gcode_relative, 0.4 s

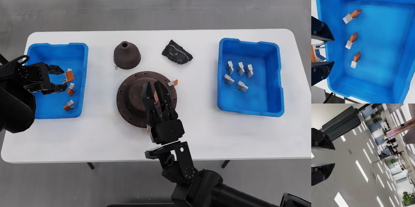R 441 9 269, 94 27 20, -33 85 41, 25. L 538 332 137, 44 -15 -89, 89 21 40, 39. Camera 147 5 864, 38 -1 -93, -1 -100 0

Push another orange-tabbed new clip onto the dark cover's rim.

T1 G91 G1 X18.7 Y24.9 Z-0.8 A0.0 B0.0 C0.0 S25.2
T2 G91 G1 X-0.1 Y-44.1 Z20.8 A-3.9 B-7.6 C-7.9 S0.0
